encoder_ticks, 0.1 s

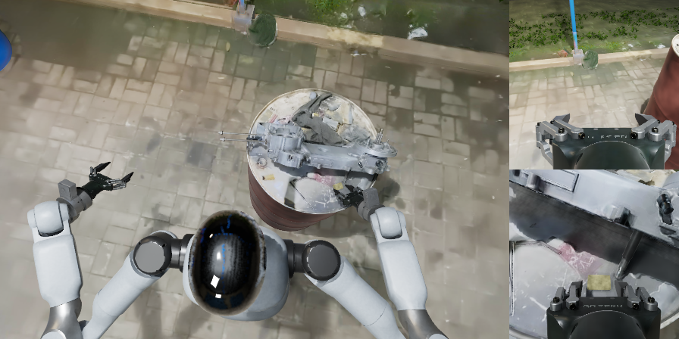R joints -155 39 100 133 57 -37 -23, 284 -389 27, 56 23 -79, 38 -93 0, 51. L joints 143 -53 -113 -121 -53 35 51, 297 472 143, 75 -29 -59, -35 -94 2, 102. Camera 8 -45 1130, 29 1 -96, 5 -100 0
284,2492,3191,3560,2698,1623,1783,51,3674,1440,758,677,1443,2448,2634,102

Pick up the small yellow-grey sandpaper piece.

279,2486,3181,3559,2700,1629,1797,50,3674,1440,758,677,1443,2448,2634,102
